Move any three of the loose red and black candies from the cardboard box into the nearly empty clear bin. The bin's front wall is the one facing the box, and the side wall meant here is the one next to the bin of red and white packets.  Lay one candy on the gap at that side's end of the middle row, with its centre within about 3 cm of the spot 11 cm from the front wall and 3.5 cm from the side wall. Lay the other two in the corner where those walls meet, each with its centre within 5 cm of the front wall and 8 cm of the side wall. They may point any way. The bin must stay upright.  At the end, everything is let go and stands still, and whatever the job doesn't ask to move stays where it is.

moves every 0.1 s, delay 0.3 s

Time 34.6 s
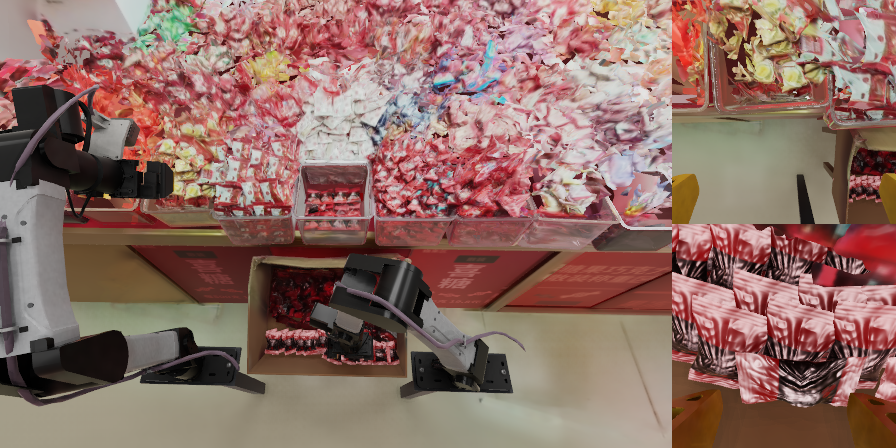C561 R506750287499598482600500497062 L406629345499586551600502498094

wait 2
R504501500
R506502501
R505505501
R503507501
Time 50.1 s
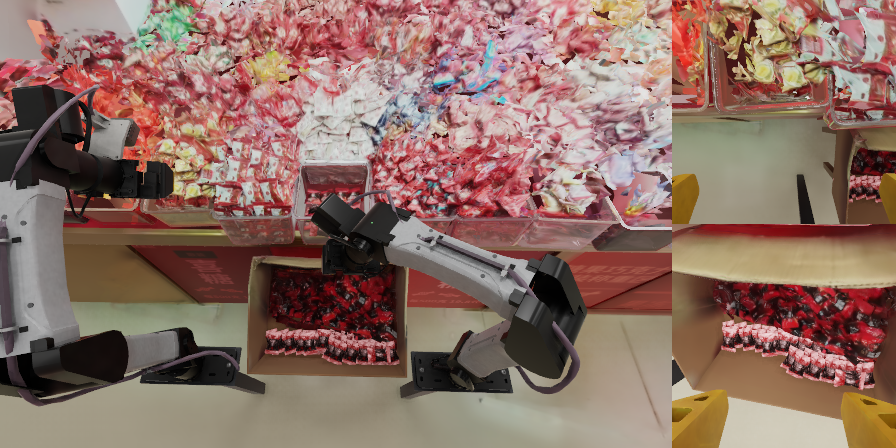C561 R503677321483597517598517505056 L406629345499586551600502498094

R513523485503502499500
R509514491503502500500
R508515492503502500500
R507518491504502501500
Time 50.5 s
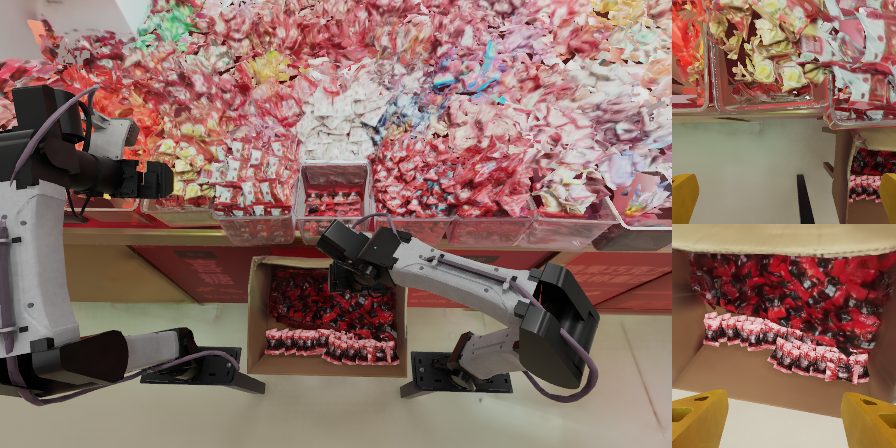C561 R507686314486597517599514505056 L406629345499586551600502498094

R511525486503502499500
R508516491503502499500
R507515493502502500500
R505519492502502501500
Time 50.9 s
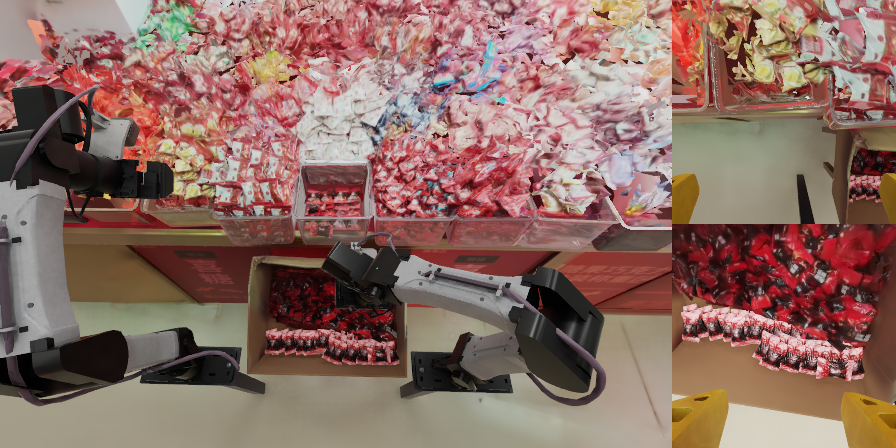C561 R510695309488598517599511505056 L406629345499586551600502498094

R509527487501502499500
R507519491
R507522491500502498500
R506526490500502498500
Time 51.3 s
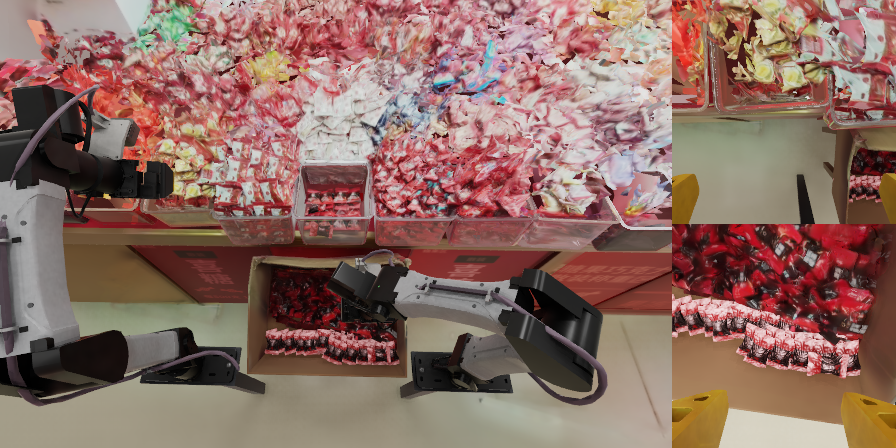C561 R514704304490598516599509505056 L406629345499586551600502498094

R510533486499502497500
R508523490499502497500
R507523490498502497500
R503526489498502499500
